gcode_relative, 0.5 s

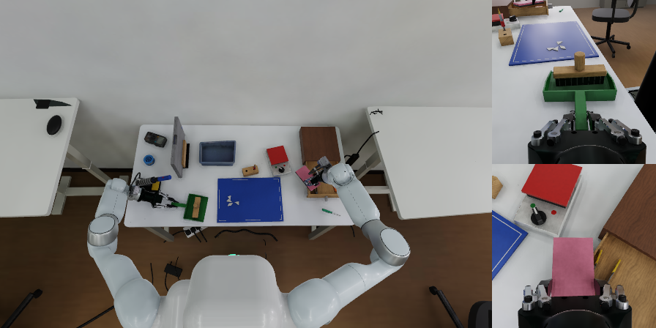R 562 -406 70, 28 20 -94, 54 -84 -2, 65. L 454 281 22, -14 -83 -54, -99 16 0, 18. Camera 77 -47 1375, 40 -2 -91, -3 -100 2

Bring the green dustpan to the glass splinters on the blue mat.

T1 G91 G1 X12.2 Y-74.9 Z-4.5 A0.2 B-0.4 C-28.1 S50.3
T2 G91 G1 X0.0 Y0.0 Z0.0 A0.0 B0.0 C0.0 S0.0
